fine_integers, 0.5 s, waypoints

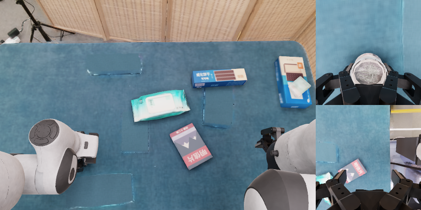R 331 -251 316, 2 0 -100, -100 1 -2, 85. L 377 262 17, 0 0 -100, -100 -3 0, 53. Camera 248 -10 880, 37 2 -93, 5 -100 0
33102,-25058,31595,-22047,22188,-213,8498,37739,26198,1703,-22534,21873,-26,5345

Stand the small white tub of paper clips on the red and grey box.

33101,-25058,31593,-22047,22188,-212,8499,38731,18270,7934,-22535,21873,-22,1388
